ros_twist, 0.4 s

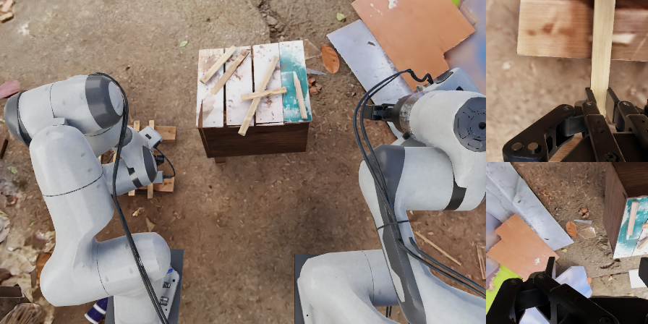R 345 -320 639, 48 -1 -88, 1 100 0, 88. L 388 336 61, 8 0 -100, -7 100 -1, 17. Camera -37 -22 1402, 32 2 -95, 4 -100 -1

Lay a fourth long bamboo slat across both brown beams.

right_twist: {linear: {x: 0.000, y: 0.000, z: 0.000}, angular: {x: 0.00, y: 0.00, z: 0.00}}
right_gripper: {position: 0.087}
left_twist: {linear: {x: 0.000, y: 0.000, z: 0.000}, angular: {x: 0.00, y: 0.00, z: 0.01}}
left_gripper: {position: 0.000}
